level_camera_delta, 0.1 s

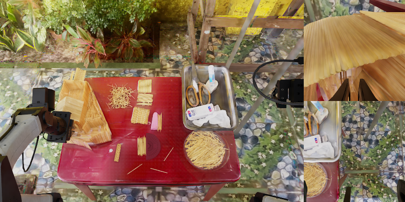R 374 539 321, 2 88 48, 100 -1 -2, 98. L -292 802 333, 15 95 27, 8 -29 95, 12. Camera 856, 0 87 49, 100 0 0

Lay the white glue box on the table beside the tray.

R498502503500495498500 L500494499501500500499
